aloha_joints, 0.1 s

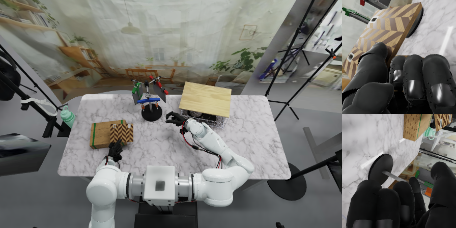R joints -62 -51 39 -92 19 10 8, 477 -3 198, -4 100 3, -86 -6 51, 29, tips -1 -124 194, 17 -152 190, 11 -119 113, 15 -111 103, 21 -115 96. L joints 128 -79 -106 -109 -36 10 -3, 363 318 137, 82 -46 34, 49 24 -84, 6, tips -17 147 195, -13 149 193, -11 118 119, -7 115 105, 2 117 92. Camera -141 -50 1289, 52 2 -85, 2 -100 -1
[2.235, -1.378, -1.859, -1.902, -0.636, 0.170, -0.053, 0.06, -0.017, 0.147, 0.195, -0.013, 0.149, 0.193, -0.011, 0.118, 0.119, -0.007, 0.115, 0.105, 0.002, 0.117, 0.092, -1.076, -0.882, 0.678, -1.614, 0.326, 0.177, 0.144, 0.31, -0.001, -0.124, 0.194, 0.017, -0.152, 0.190, 0.011, -0.119, 0.113, 0.015, -0.111, 0.103, 0.021, -0.115, 0.096]

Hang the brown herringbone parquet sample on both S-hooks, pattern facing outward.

[2.195, -1.416, -1.779, -1.868, -0.545, 0.031, -0.053, 0.00, -0.018, 0.147, 0.195, -0.013, 0.149, 0.194, -0.011, 0.118, 0.119, -0.007, 0.115, 0.105, 0.002, 0.117, 0.092, -1.076, -0.882, 0.677, -1.615, 0.326, 0.177, 0.144, 0.30, -0.001, -0.124, 0.194, 0.017, -0.152, 0.190, 0.011, -0.119, 0.113, 0.015, -0.111, 0.103, 0.021, -0.115, 0.096]
